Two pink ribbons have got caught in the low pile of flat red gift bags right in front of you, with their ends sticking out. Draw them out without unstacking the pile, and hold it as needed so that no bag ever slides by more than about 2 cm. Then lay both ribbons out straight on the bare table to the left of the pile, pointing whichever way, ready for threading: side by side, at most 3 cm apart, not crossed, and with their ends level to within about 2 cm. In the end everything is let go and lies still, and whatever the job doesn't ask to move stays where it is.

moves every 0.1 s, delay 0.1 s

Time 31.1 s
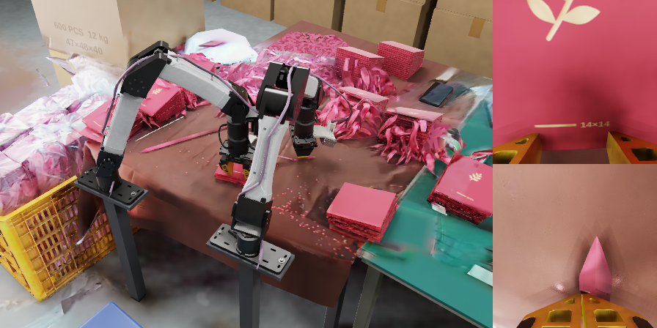C540 R542731538500600502513502401000 L494726509500600500595500468042

R499504495 L496506500
R499504495 L496506500
R499504495 L496506500
R499504495 L496506500
R499503496 L496506500
R499504495 L496506500
R499503495 L496506500
R499504495 L496506500
R499504495 L496505500
R499503495 L496506500
R499503496 L496506500
R499503495 L496506500
R499503496 L496506500
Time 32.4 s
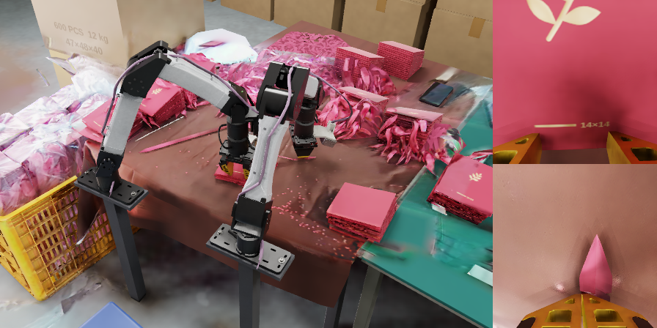C540 R542731538500600502513502401000 L494726509500600500595500468042

R499503496 L496505500
R499494496 L496505500
R499485496 L496505500
R498477494498500500536 L496505500
R497469496500500499536 L496505500
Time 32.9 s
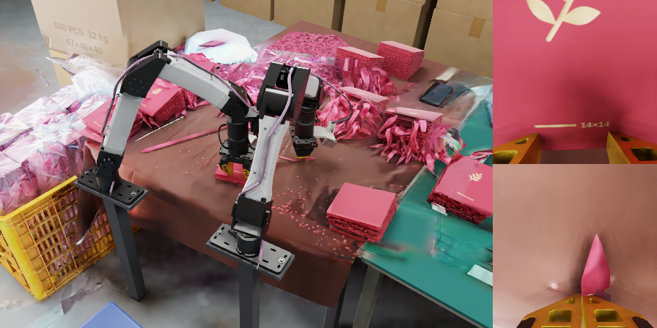C540 R541731535497600497513497401015 L494726509501600500595500468042

R499470502503500498521 L496505500
R502471510507500497500 L496505500
R504472515509500496500 L496505500
R505472517510500496500 L496505500
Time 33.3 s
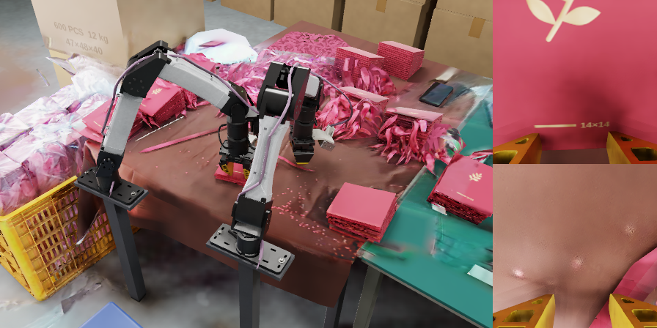C540 R540730531495599491513491401036 L494726509501600500595500468042

R505472518510499496500 L496506500
R505473518511500495500 L496505500
R505475516510500496500 L496505500
R504480512508500496500 L496505499
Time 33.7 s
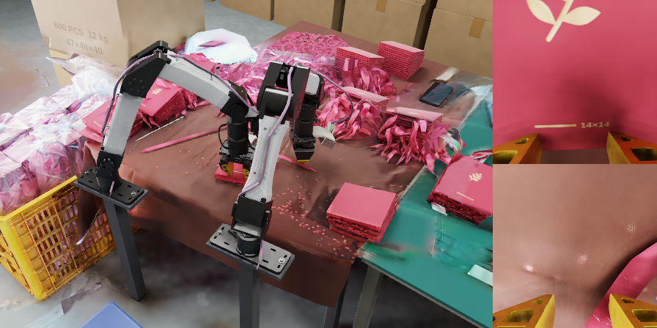C540 R541726533497600495513495401036 L494726509501600500595499468042

R504488509505500497500 L496506500
R502497505 L496505500
R501502502 L496505500
R500503501 L496505499
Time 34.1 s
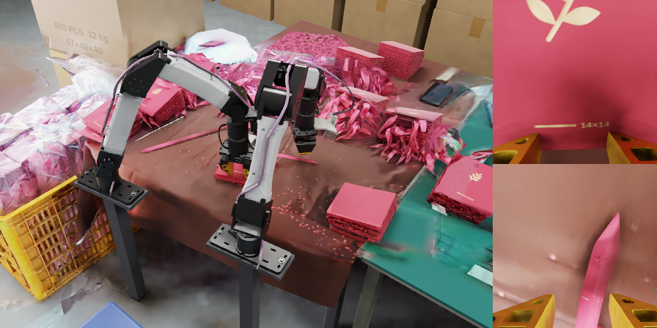C540 R542723536499600500512500401036 L494726509501600500595499468042

R500503500 L496505499
R499503500 L496505500
R499503500 L496505499
R499503499 L496505500
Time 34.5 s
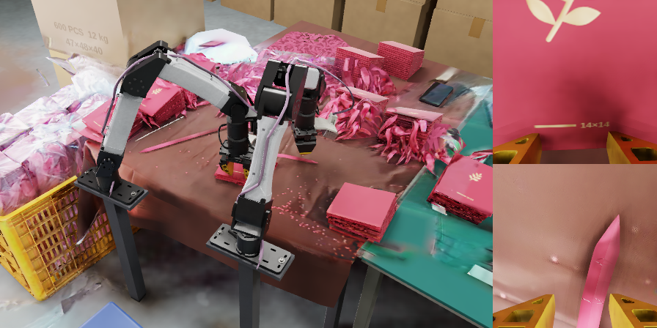C540 R542723536500600500513500401036 L494726509501600500595499469042

R499503499 L496505500
R499503499 L496505499
R499503499 L496505499
R499503499 L496505499
R499503499 L496505499
R500502499 L496505500
R500504495500507501500 L496505499
R500506492500514501500 L496505499
R501507489499518501500 L496505499
R501506488500519501500 L496505499
R502507492501514500500 L496505499
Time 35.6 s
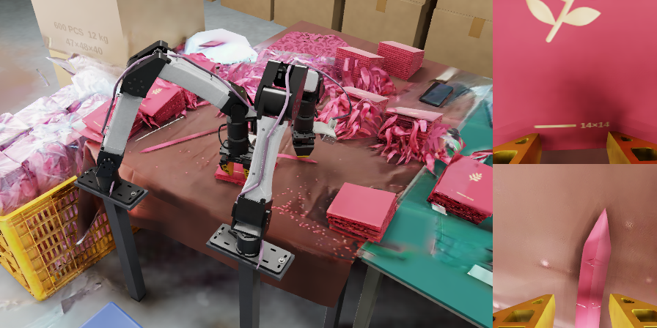C540 R541726534499600498500498400036 L494726509501600500595499469042

R502510495502509500500 L496505499
R503510498502505500500 L497505499
R503512500502504500500 L497505499
R503511498502503500500 L496505499
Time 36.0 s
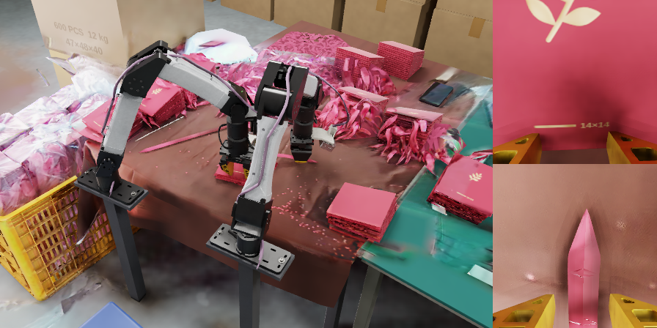C540 R541729533499600499494499400036 L494726509501600500595499469042

R502512496 L497505500
R501512494 L497505500
R501511495 L497505499
R501509495499501501494 L496505499
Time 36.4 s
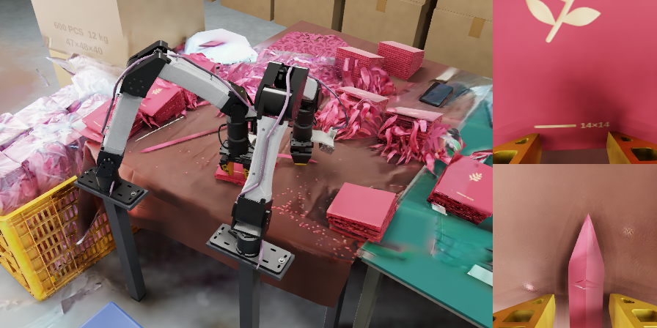C540 R541731533500600500493500400036 L495726509501600500595499469042

R501509495499501501494 L497505499
R501509495499501501489 L496505499
R501509495499501501489 L496505499
R501509495499501501489 L496505499
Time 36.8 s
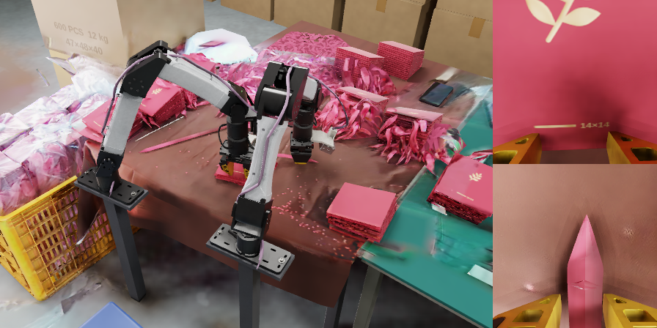C540 R541731533500600500493500400021 L495726509501600500595499469042

R501509496499501501489 L496505499
R500509495499501501490 L496505499
R500509495499501501492 L496505499
R499509496499501501494 L496505499
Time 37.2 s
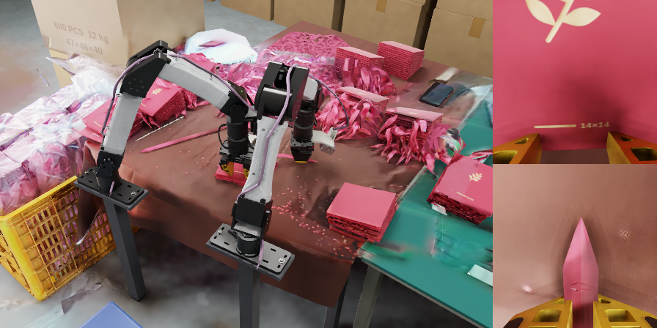C540 R541731532500600500493500400007 L495726509501600500595499469042

R499509497499500501495 L496505499
R499509498 L496505499
R499509498 L496505499
R499509498 L496505499
R499509498499500501504 L496505499
R499509498 L496505499
R499509498 L496505499
R499509498 L496505499
R499509498 L496505499
R499509498 L496505499
R499509498 L496505499
R499509498 L496505499
R499509498 L496505499
R499509498 L496505499
R499509498 L496505499
R499509498 L496505499
R499509498 L496505499
R499509498 L496505499
R511502498 L496505499
R523495497 L496505499
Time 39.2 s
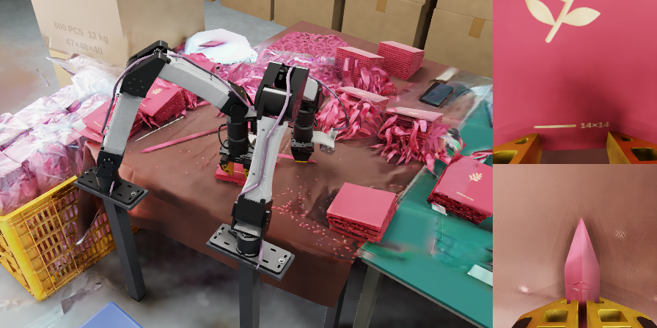C540 R541731532500600501492501400004 L495726509501600500595499469042

R543490498 L496505499
R562485499 L496505499499500503500
R575481500499498496500 L496505499499500503500
R576477501500496495500 L495505499499500503500
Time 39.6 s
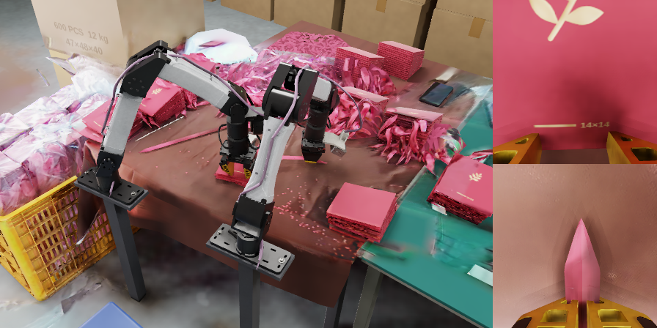C540 R555730532496600501489501401004 L495726509502600500595498469042

R568475499499494496500 L495505499499500503500
R561475497498493498500 L495505499499500503500
R559475496497493499500 L495505499499500503500
R559475493496493500500 L495504499499500503500
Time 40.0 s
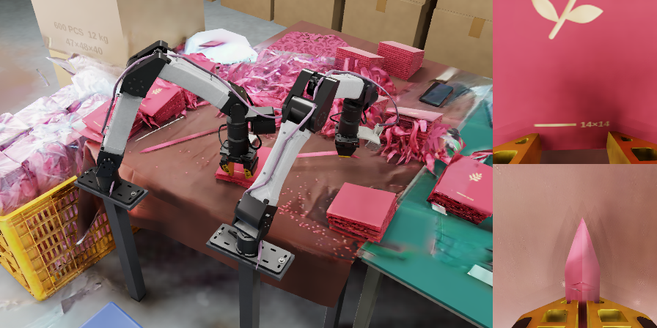C540 R579725533499600504490504401004 L495726509502600500595498469042

R531459494499493498500 L495504499499500503500
R501443494501492496500 L495504499499500503500
R470425496503492496500 L495504499
R456406507508491493500 L495504499
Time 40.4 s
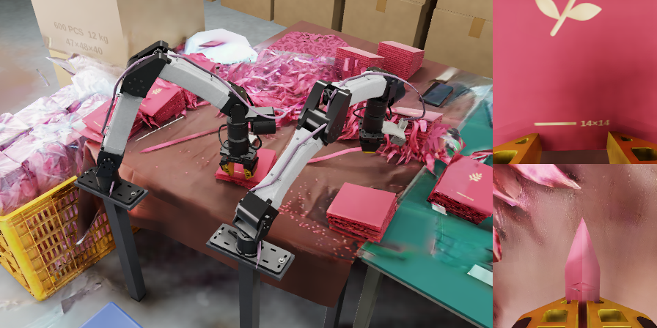C540 R586715533502600504494504400004 L495726509502600500595499469042

R448396511512491490500 L495487499
R444399509514493490500 L495471499
R437415506511493493500 L487447503501500502500
R432430504509493496500 L482426506502501500500
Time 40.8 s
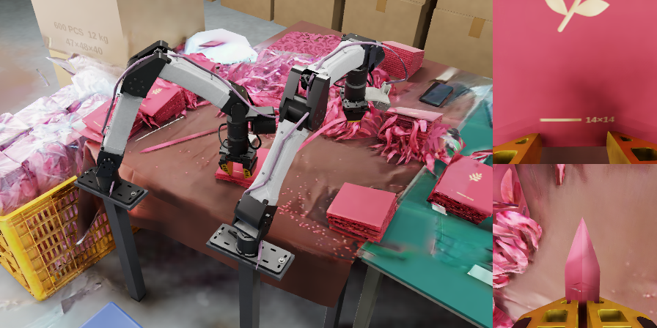C540 R572690538510598517504517401004 L493724509496600500595503469042

R425446503506492499500 L466419516506501496500
R419455501505491501500 L450418524510503492500
R416460499505491501500 L435426529513504492500
R415462499506491502500 L427438530514505494500
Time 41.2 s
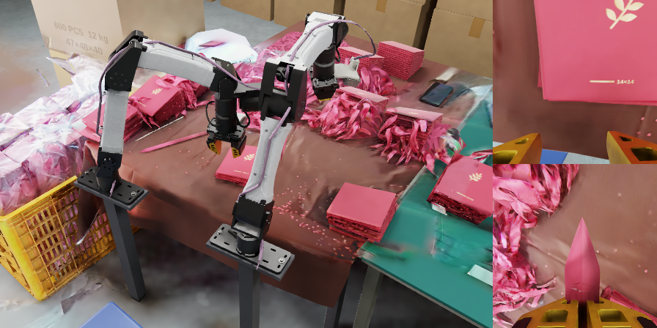C540 R544678544507597522518521404004 L477702517501600507596501471042

R415465498507491502500 L429445530515506495500
R417468498507492502500 L430447530515507495500
R417474497506493503500 L430447529516507494500
R418477498506494503500 L428448528516508494500
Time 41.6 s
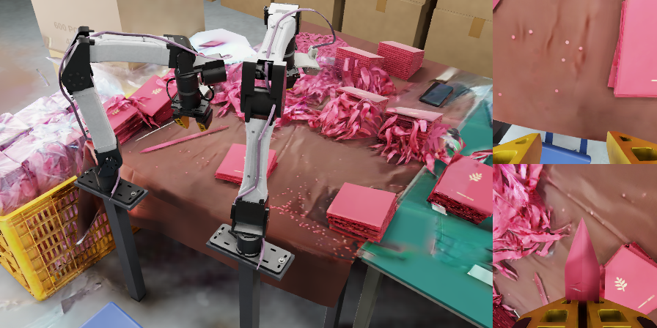C540 R519674547503597526528524407004 L458691526505598517595500470042

R418483497505495504500 L425451524516506496500
R419486497504496505500 L424453520516504497500
R421490498504497505500 L423457515516501498500
R422495500504497505500 L422459511516499499500
